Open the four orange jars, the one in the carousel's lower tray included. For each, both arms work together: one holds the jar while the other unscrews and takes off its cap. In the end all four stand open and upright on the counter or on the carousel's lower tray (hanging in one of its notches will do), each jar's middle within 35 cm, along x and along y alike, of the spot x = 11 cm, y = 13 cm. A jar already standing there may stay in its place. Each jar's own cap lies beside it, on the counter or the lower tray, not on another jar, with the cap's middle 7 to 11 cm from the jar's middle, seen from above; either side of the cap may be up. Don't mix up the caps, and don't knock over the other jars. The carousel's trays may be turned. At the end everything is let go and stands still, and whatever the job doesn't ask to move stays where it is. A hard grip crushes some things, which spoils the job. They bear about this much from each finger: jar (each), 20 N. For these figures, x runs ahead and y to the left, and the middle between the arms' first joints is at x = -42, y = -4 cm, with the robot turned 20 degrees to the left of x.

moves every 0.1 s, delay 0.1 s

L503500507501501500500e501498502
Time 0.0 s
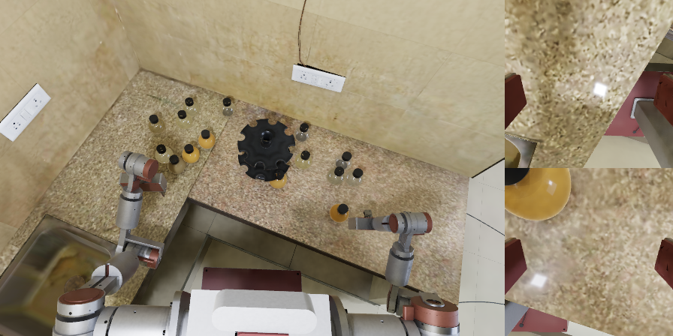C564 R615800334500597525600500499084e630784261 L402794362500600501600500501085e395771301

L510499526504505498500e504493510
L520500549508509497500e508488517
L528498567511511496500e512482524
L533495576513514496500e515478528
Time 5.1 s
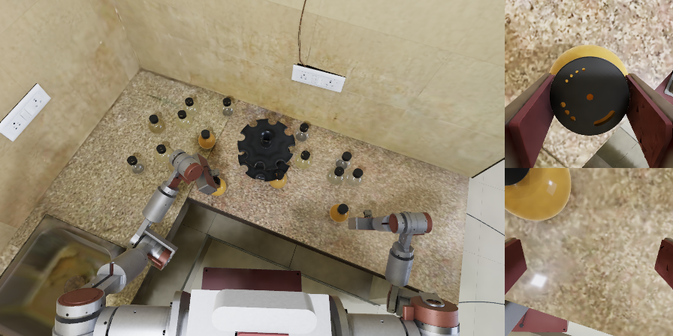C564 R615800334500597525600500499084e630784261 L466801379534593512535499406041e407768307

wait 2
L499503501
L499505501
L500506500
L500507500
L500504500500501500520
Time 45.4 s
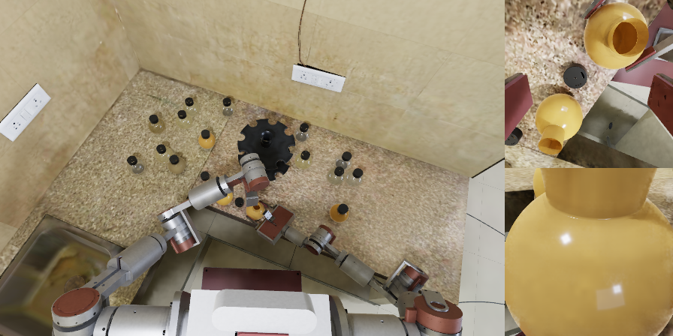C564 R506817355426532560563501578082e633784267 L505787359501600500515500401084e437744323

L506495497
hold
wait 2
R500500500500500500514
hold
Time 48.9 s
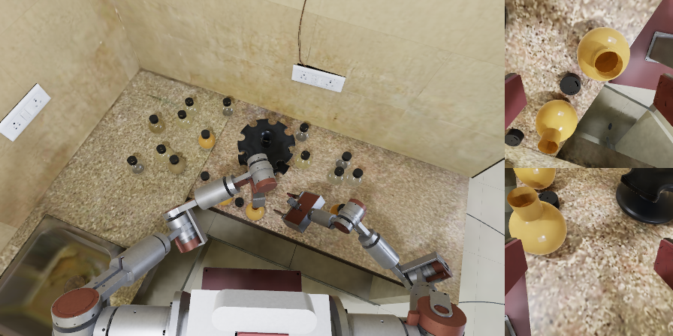C564 R542798356450574544562496578083e645771283 L507785358501600500514500401084e441741323

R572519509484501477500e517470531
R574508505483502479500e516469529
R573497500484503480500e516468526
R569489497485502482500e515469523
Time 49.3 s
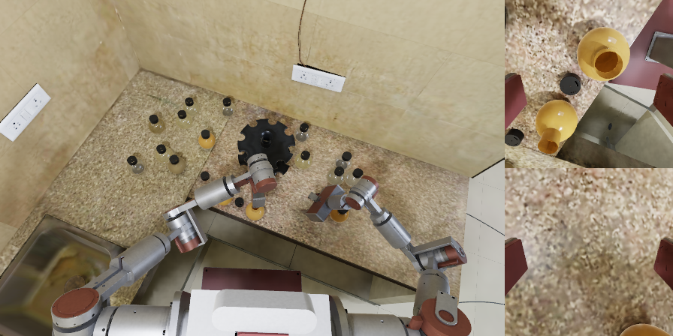C564 R572803357478595523563496578083e652759295 L507785358501600500514500401084e441741323

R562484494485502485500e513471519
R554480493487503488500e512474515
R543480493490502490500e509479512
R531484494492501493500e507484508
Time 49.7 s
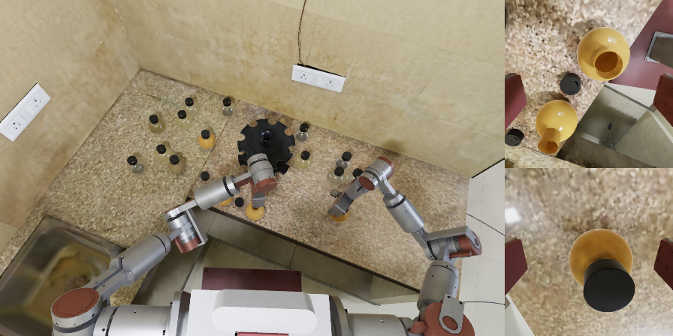C564 R596796353497600504565499576083e657749302 L507785358501600500514500401084e441741323

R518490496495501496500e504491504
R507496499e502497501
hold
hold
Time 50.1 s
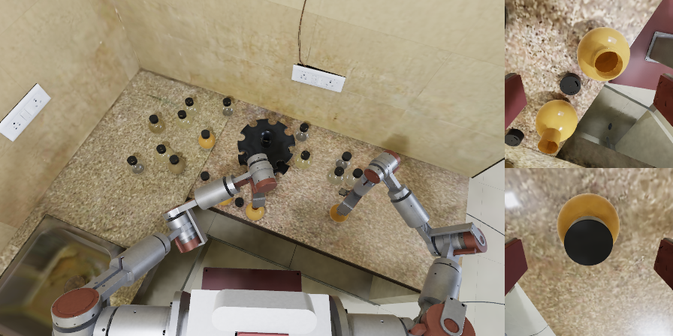C564 R600793352500600500565500576083e658746303 L507785358501600500514500401084e441741323

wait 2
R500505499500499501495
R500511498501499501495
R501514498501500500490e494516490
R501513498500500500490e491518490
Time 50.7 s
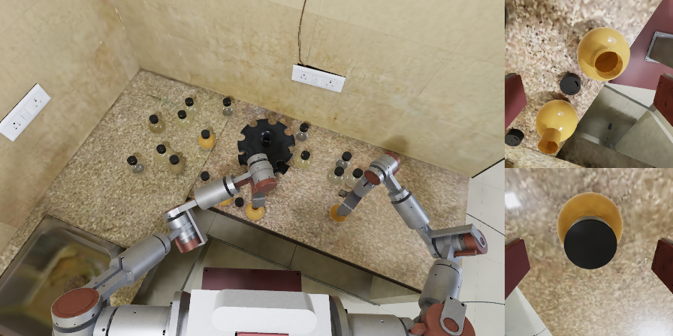C564 R601797352500600500565500576076e658748302 L507785358501600500514500401084e441741323

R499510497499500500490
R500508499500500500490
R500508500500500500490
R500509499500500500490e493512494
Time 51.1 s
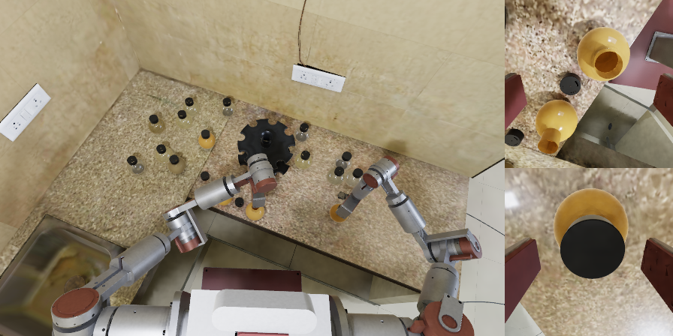C564 R600801351500600500565500576062e656752299 L507785358501600500514500401084e441741323

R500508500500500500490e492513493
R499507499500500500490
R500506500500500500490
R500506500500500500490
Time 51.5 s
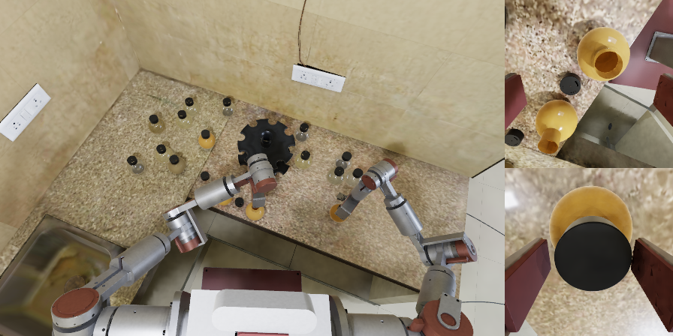C564 R601803351500600500565500576049e654755297 L507785358501600500514500401084e441741323

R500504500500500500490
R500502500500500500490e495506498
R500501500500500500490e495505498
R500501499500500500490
